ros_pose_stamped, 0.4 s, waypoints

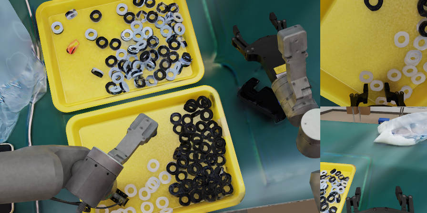R 465 -245 141, 95 11 -28, 12 -99 3, 70. L 229 110 17, 0 0 -100, -73 -68 0, 33. Camera 122 27 1098, 23 -5 -97, -22 -97 0
right_pose: {position: {x: 0.4653, y: -0.2449, z: 0.1411}, orientation: {x: -0.798, y: -0.058, z: -0.599, w: 0.026}}
right_gripper: {position: 0.0700}
left_pose: {position: {x: 0.2289, y: 0.1104, z: 0.0165}, orientation: {x: -0.917, y: 0.399, z: -0.002, w: 0.001}}
left_gripper: {position: 0.0330}

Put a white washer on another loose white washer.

left_pose: {position: {x: 0.2276, y: 0.1098, z: 0.0110}, orientation: {x: -0.918, y: 0.396, z: 0.001, w: -0.002}}
left_gripper: {position: 0.0180}
